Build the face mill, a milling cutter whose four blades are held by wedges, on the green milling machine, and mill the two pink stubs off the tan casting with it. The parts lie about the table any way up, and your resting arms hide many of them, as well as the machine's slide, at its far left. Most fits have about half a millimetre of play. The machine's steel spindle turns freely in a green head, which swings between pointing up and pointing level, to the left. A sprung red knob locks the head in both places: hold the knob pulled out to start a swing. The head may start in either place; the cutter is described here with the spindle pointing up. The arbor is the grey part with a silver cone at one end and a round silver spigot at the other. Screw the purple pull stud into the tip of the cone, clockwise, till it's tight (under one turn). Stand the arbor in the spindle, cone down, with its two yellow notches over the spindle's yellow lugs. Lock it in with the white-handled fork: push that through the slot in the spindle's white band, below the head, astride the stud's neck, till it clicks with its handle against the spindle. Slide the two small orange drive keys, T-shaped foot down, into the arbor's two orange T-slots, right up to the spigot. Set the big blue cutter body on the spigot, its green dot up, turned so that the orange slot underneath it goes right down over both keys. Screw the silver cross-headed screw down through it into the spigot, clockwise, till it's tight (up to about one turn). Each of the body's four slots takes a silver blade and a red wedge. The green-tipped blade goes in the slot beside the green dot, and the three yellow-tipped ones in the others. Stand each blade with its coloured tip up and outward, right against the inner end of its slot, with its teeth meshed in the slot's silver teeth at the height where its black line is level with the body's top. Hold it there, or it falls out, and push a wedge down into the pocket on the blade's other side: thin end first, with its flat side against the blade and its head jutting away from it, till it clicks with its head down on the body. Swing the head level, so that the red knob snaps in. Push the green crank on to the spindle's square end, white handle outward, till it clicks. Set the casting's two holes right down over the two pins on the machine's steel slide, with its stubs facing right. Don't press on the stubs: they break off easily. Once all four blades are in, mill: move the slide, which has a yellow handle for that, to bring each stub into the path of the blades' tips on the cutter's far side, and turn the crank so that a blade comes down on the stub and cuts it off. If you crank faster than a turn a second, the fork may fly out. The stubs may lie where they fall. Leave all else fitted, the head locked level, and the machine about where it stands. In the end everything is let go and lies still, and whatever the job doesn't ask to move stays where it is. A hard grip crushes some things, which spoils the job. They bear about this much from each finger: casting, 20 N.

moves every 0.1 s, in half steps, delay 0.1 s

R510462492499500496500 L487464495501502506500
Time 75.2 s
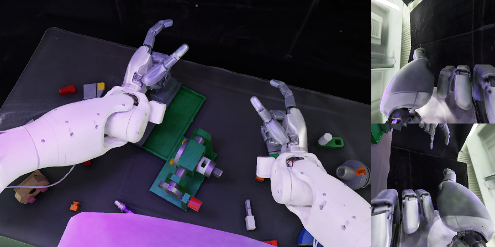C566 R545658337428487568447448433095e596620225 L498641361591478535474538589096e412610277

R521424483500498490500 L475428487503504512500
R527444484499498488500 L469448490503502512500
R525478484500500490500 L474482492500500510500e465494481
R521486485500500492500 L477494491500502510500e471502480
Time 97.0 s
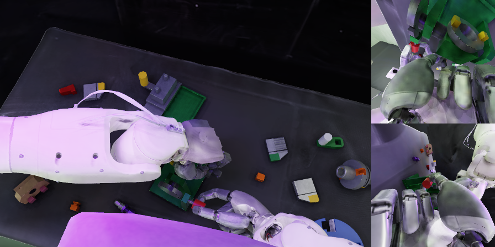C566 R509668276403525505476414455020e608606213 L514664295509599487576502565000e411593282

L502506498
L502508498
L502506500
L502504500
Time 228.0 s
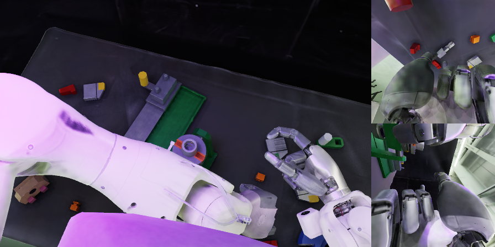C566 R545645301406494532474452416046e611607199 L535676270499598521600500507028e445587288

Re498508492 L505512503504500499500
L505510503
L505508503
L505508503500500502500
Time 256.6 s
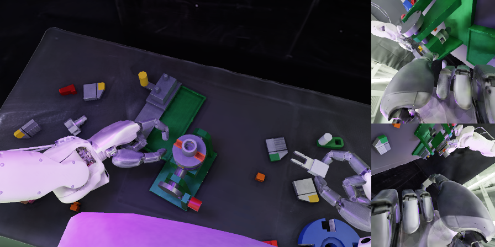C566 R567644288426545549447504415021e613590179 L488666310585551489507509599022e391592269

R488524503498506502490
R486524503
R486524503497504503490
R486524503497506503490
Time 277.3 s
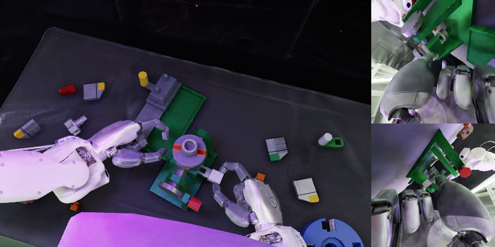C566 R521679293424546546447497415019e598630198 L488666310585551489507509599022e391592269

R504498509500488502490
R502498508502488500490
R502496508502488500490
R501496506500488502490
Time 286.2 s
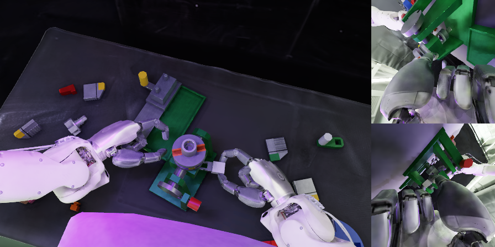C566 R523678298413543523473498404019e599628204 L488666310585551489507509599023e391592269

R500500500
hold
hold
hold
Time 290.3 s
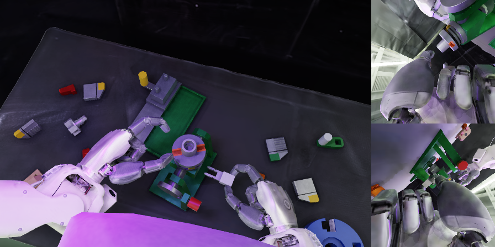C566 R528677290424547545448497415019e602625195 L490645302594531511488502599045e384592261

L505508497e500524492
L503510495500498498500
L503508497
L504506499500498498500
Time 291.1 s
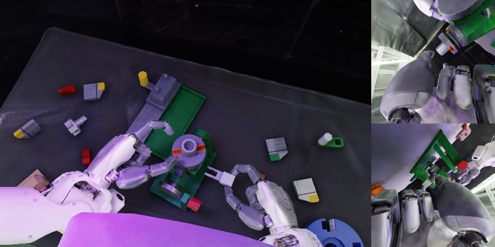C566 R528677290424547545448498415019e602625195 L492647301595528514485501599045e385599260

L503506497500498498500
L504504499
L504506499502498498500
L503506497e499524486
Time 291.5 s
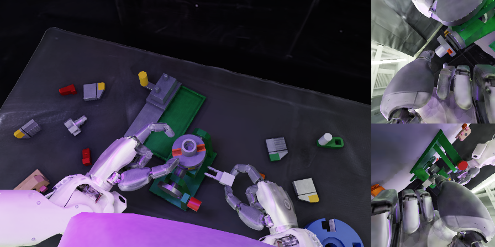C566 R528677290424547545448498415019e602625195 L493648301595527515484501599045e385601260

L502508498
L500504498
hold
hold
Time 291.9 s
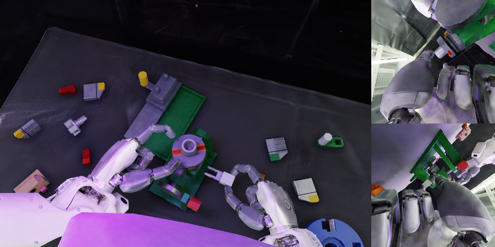C566 R528677290424547545448498415019e602625195 L493649300595526516483501599045e385604258

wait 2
L507502503
L513502503
L515500503
L513500503e503520493
L513500503e501522487
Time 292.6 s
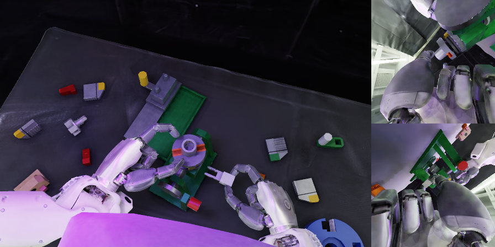C566 R528677290424547545448498415019e602625195 L496649301595526516483501599045e387605259

L510506500
L508502500
L506500501
L506502501e499518488
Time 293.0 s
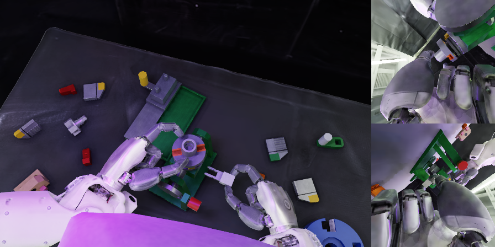C566 R528677290424547545448498415019e602625195 L498650301595526516483501599046e387608258

L506502501e498522484
L506506499
L508502500
L509502502
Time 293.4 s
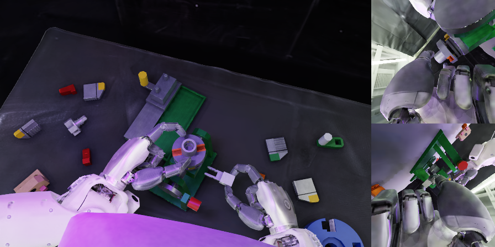C566 R528677290424547545448498415019e602625195 L499650302595526516483501599046e388611256

L507502503e501520485
L506502501e500522482
L503506497
L506500501
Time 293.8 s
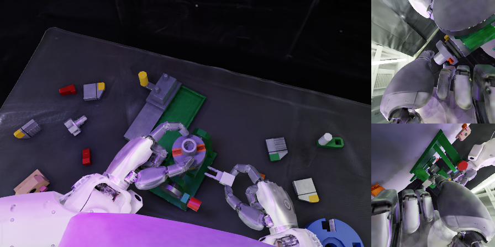C566 R528677290424547545448498415019e602625195 L500651302595526516483501599046e388614255

L508500500
L508502500e503520485
L504502501e500522480
L502504498498498500460
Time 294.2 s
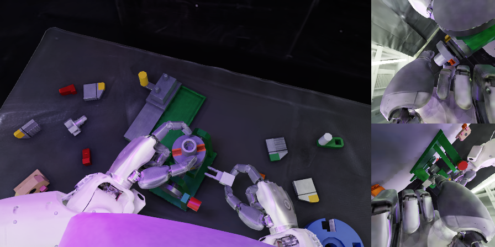C566 R528677290424547545448498415019e602625195 L502651302595526516483501599046e389616254

L500500500500498500460
L500500500500500500474
L500500500500500500474
L500500502500500500474
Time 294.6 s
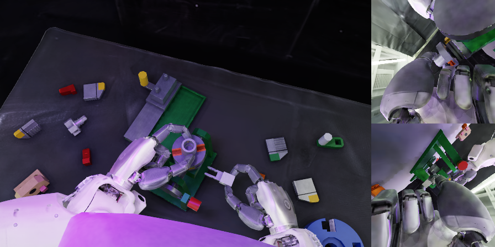C566 R528677290424547545448498415019e602625195 L502651302595526517482501598029e389617253

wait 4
R497502503 L500500500500514500490
R493504504 L500500500500528500490
R493502504 L498500500500518500490
R495500503 L498500500500516500490
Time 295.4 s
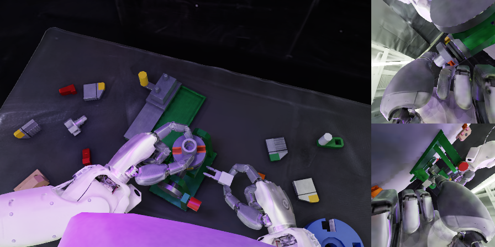C566 R527677291424547545448497415019e601626195 L502651302596526505494501600029e388615253

R495502503 L500500502500522500490
R493502504 L500500502500520502490
R493500504 L498500502500518502490
R495502503 L498500502500518500490
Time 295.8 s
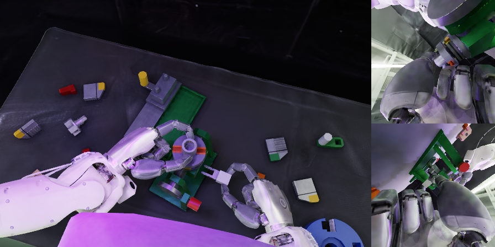C566 R526677291424547545448498415019e601627196 L502651303596526491509501600030e387614254

R495502503 L500500502500518500490
R494500501 L500500502500512500490
R494502501 L500500502500514500490
R495502503 L500500502500518500490
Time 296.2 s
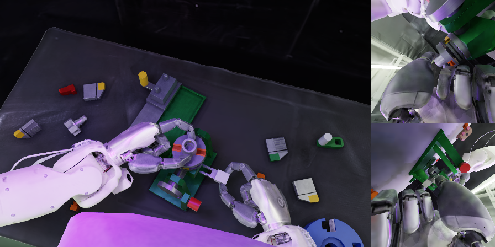C566 R524678292424547545448498415019e600628196 L501651303594526479521501598030e388613255

R495502503 L500500502500520500490
R497500503 L500500502500512500490
R495500503 L500500502500512500490
R493502504502500502490 L500500502500518500490
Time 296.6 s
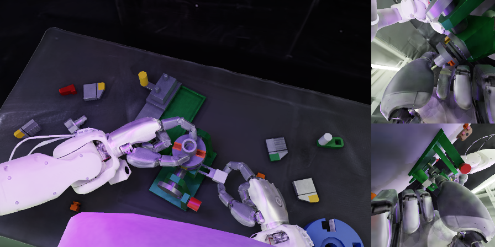C566 R524678292424547545448498415019e600628197 L501651303591526467534501594030e389613257

R492502502 L500500502500520500490
R496500501 L500500502500512502490
hold
hold
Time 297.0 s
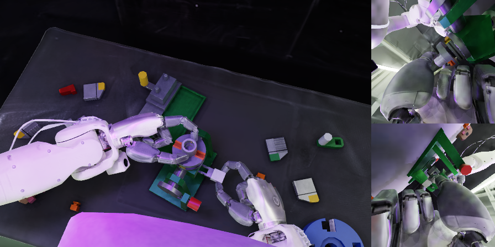C566 R523678293424546546448498415019e599629197 L501651303587526458544501590030e391613259

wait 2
R496500501500502500490
R494500501500504500490
R496500499
hold
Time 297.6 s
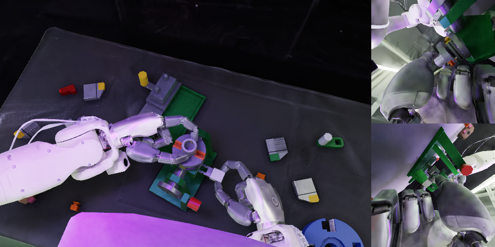C566 R522678293425546547446498416019e598630198 L501651303587526458544501590030e391613260

hold
hold
R496500501
R495500503
R495500503
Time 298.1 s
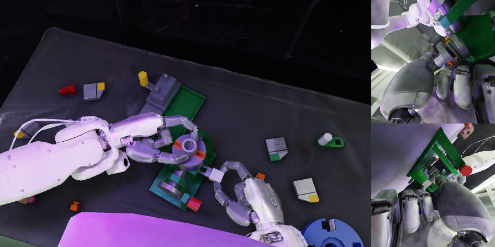C566 R521678293425546547446498416019e598630198 L501651303587526458544501590030e391613260

R495500503
R495500503
R494500501
R494500501
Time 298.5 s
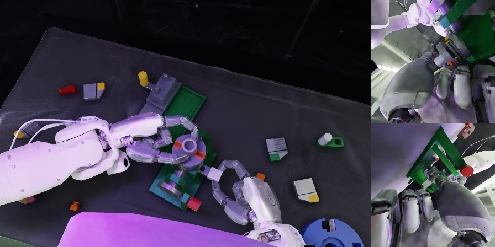C566 R520678294425546547446498416019e598631198 L501651303587526458544501590030e391613260

R493500504
R495500503
R495498503
R493498504
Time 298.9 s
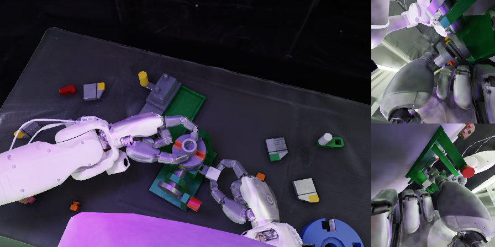C566 R520679294425546547446498416019e597631199 L501651303587526458544501590030e391613260

R492498502
R492498502
R492498502
R492498502
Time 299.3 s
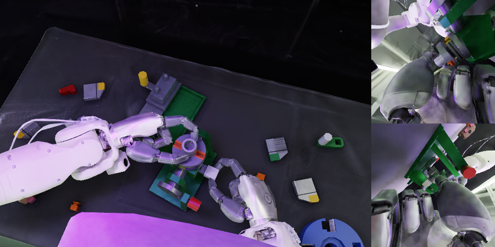C566 R519679295425547547446498416019e596632200 L501651303587527458544501590030e391613260

R492500502
R490500502
R492498502
R492498502
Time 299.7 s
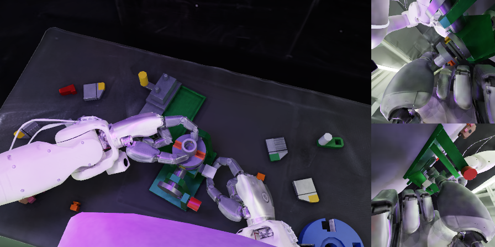C566 R517679295425546547446498416019e596633200 L501651303587527458544501590030e391613260

R492500502e493510495
R492500502e493508495
R492500502
R492498502
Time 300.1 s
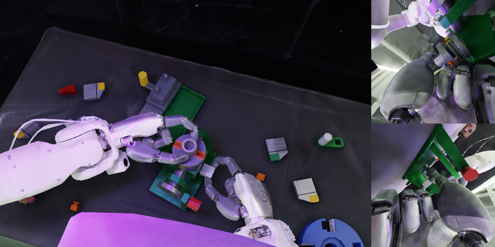C566 R516679296425546547446498416019e595634200 L501651303587527458544501590030e391613260

R492498502
R492500502
R492500502
R500500500
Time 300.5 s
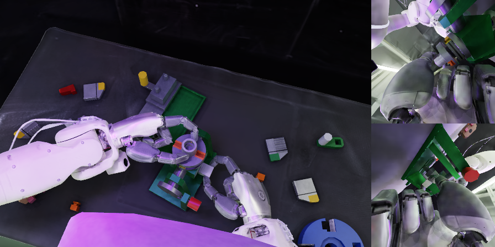C566 R516679296425546547446498416019e594634200 L501651303587527458544501590030e391613260

R500500500
hold
hold
hold
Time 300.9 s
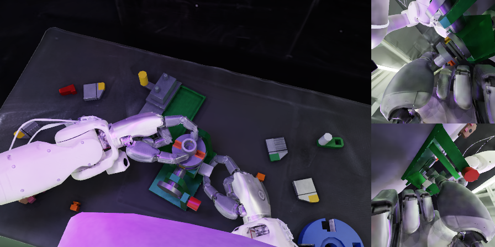C566 R515679296425546547446498416019e594634201 L501651303587527458544501590030e391613260

R500498498
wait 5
R500498500
R500496500
hold
hold
hold
hold
R496498501
R494498501
R493498504
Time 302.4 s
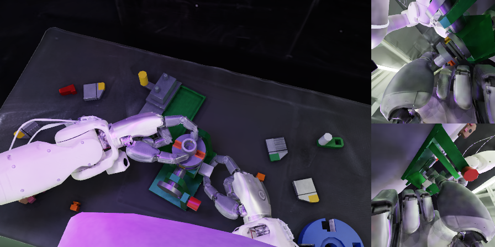C566 R515678296425547547446498416019e594634201 L501651304587527458544501590030e391613260

R491500504
R493500504
R492500502
R492500502
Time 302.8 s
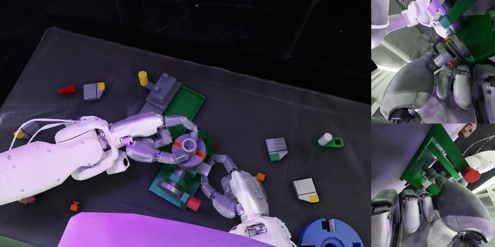C566 R514678297425547547446498416019e593635201 L501651304587527458544501590030e391613260

R493500504
R493500504
R492500502
R494500501
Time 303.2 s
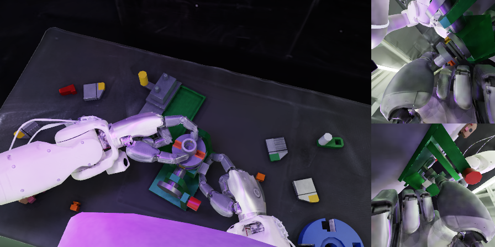C566 R513678298425546547446498416019e593635202 L501651304587527458544501590030e391613260

R494500501
R494500501
hold
R500500500
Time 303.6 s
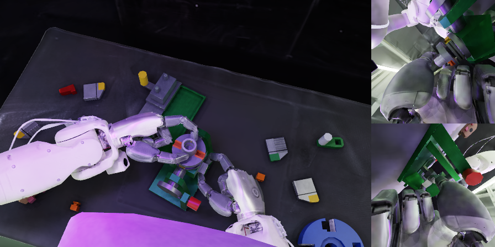C566 R512678298425546547446498416019e592636202 L501651303587527458544501590030e391613260

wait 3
R498500500500500500524 L500500500500500500521
R498500500500500500524 L500500500500500500521
R500500500500500500518 L500500500500500500518
hold
hold
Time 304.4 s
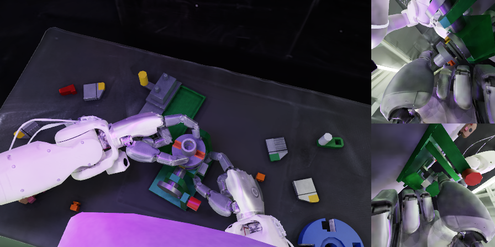C566 R512678298425546547446498416038e592636202 L501651304587527458543501590045e391613259

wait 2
R505498497 L495498503
R509494496 L491498504
R509492496 L489496505
R509494496 L491496504
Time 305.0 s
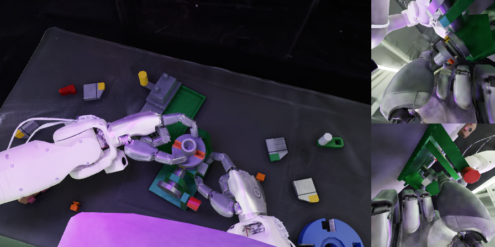C566 R513677297425546547446498416038e593635202 L500651304587527458543501590045e391613259

R509494496 L491498504
R507494496 L490498502
R507496496 L492498502
R505496497 L494498501
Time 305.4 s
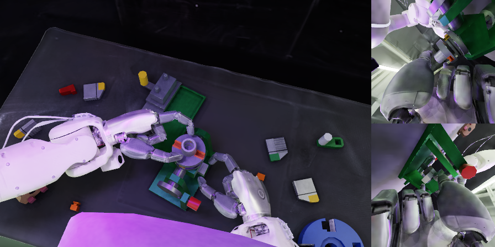C566 R515676297425546547446498416038e595633201 L498650305587527458543501590045e390612259

R505496497 L495496503
R505496497 L495496503e498508492
R505496497 L494498501e498510490
R503496497 L494502499
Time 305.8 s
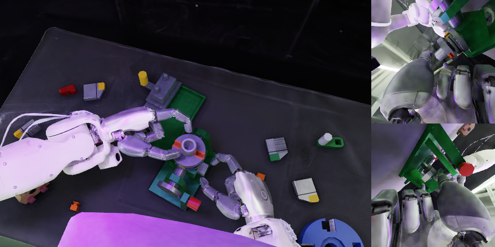C566 R516675296425546547446498416038e596633200 L497649306587527458543501590045e390612258

R504496499 L494500501
R506496499 L494500501
R505496497 L494498501
R505496497 L492498502
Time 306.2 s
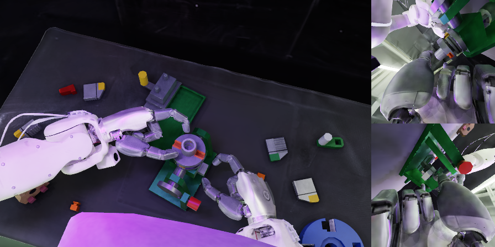C566 R517675296425546547446498416038e596632199 L496649306587527458543501590045e389612258

R505496497 L493498504
R503496497 L497498503
hold
hold
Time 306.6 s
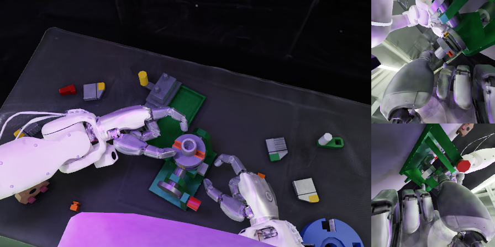C566 R518674295425546547446498416038e597631199 L495649307587527458543501590045e389612257

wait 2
R513502501499498494500
R525502501496496491500
R529502502495496489500
R527504500495496489500
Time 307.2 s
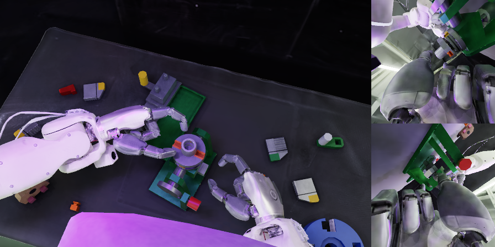C566 R521674295426551544448499415038e599629198 L495649307587527458543501590045e389612257

R527502500495494489500
R519502502496496493500
R519502502499498494500
R525502501496496491500
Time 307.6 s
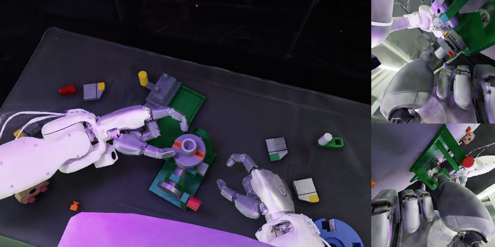C566 R526675295428557541450500413038e602625198 L495649307587527458543501590045e389612257

R529502500495496489500
R529502502495496489500
R529504502495494489500
R519502502496496493500
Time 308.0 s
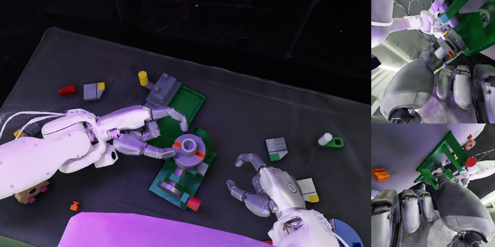C566 R532676295432564536454500411038e604622197 L495649307587527458543501590045e389612257

R518502500496498493500
R525502501496496491500
R529502502495496489500
R529502502495496489500
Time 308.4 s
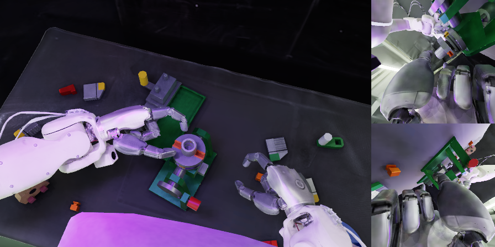C566 R537676295436570532456500410038e606619197 L495649307587527458543501590045e389612257

R527502500495494489500
R518502500498496492500
R519502502499498494500
R523502501496496491500
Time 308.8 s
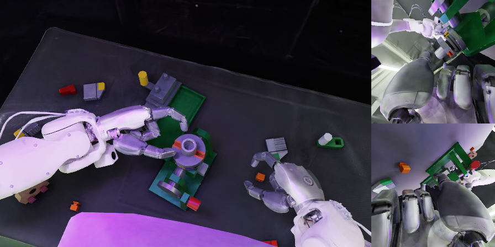C566 R542677295440575528459501409038e607616197 L495649307587527458543501590045e389612257

R523502501496496491500
R521502501498496492500
R516502500498496492500
R516502500496498493500
